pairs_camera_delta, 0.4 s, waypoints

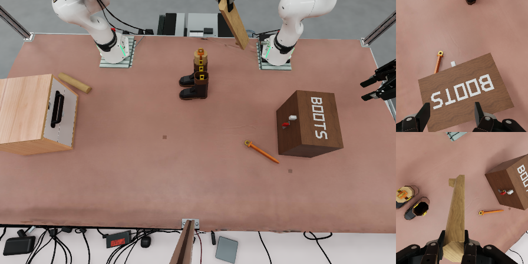R 85 -386 531, 26 46 85, 75 46 -48, 28. L 575 -140 599, -40 32 86, 40 -78 48, 65. Camera 936, 0 -32 -95

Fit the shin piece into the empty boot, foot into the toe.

R: position x=-30 y=-8 z=+22 rotation rx=-11.6 ry=-15.7 rz=-12.0 grip=-28 | L: position x=+0 y=+1 z=+0 rotation rx=-0.1 ry=+0.0 rz=-0.1 grip=-1
